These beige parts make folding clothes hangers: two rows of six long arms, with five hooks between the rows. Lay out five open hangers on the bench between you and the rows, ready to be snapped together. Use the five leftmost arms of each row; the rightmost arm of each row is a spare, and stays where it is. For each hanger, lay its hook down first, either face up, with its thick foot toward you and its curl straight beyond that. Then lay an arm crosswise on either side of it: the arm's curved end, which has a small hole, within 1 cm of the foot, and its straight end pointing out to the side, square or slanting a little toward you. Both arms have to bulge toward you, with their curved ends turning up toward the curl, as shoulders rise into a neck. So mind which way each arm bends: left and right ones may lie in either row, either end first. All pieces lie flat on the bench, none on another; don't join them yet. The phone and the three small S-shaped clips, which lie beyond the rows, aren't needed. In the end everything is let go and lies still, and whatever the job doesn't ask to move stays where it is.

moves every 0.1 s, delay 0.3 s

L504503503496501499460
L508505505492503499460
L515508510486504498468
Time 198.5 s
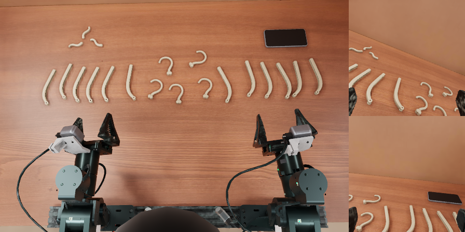C572 R562676310486498599599499514094 L444682309503508600593463500094

L520501514485505498485
L525499519485505498493
L526501522485504497500
L528504523484503497500
L528504525484502498500
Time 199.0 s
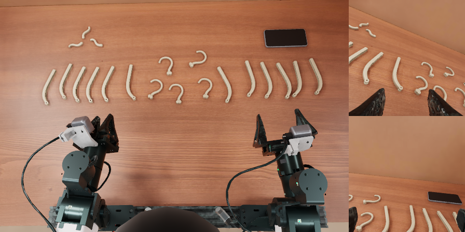C572 R562676310486498599599499514094 L450689312510529595593463502040

L529502526485502498500
L530502527485502498500
L531504526484502499500
L532505527484502499500
L533505528485502499500
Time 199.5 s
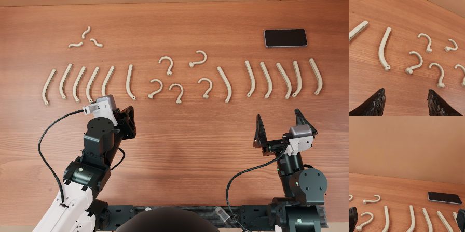C572 R562676310486498599599499514094 L464698321517559579594465506040

L534506528484503500500
L535506527484503500500
L537506528484504500500
L538507528484504500500
L539509528484504500500
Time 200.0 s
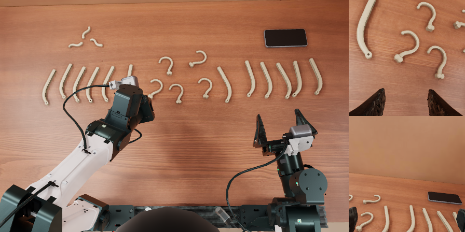C572 R562676310486498599599499514094 L475706330516580558596473511040

L539510527484504501500
L539510526485504502500
L529504519491502500500
L526504518492502500500
L523504515490502501500
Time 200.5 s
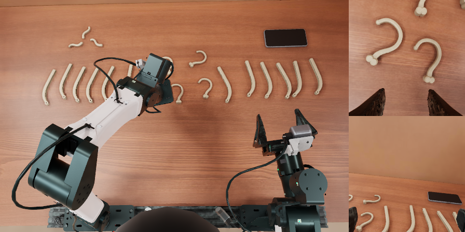C572 R562676310486498599599499514094 L488713339512594531598484512040

L524506517491502501500
L522508513491502501500
L519506511492502502500
L517504511493502501500
L516504510494502501500
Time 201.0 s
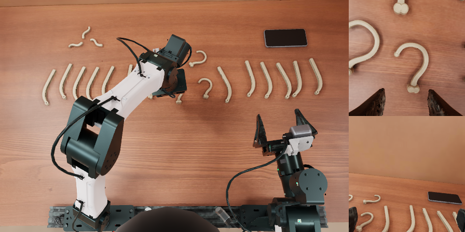C572 R562676310486498599599499514094 L495717344507598516599491511040

L513503507496502500500
L512504506495502501500
L512504505493503502500
L513505507493503502500
L512506506495503501500
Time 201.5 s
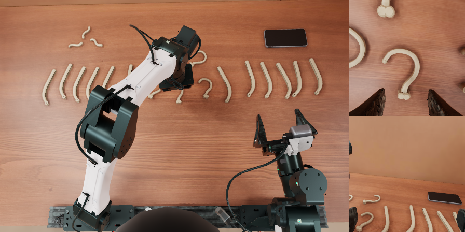C572 R562676310486498599599499514094 L498719347503600506599496511040

L510505504497503500500
L508502503
L507501502
L507501501
L507502501
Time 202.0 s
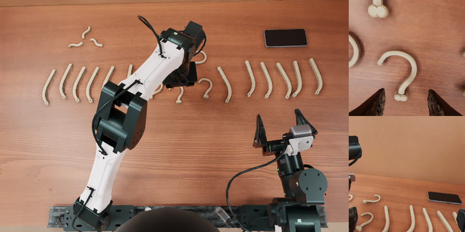C572 R562676310486498599599499514094 L500720348499600499600501509040

L507502501
L505502500
L503501499
hold
hold
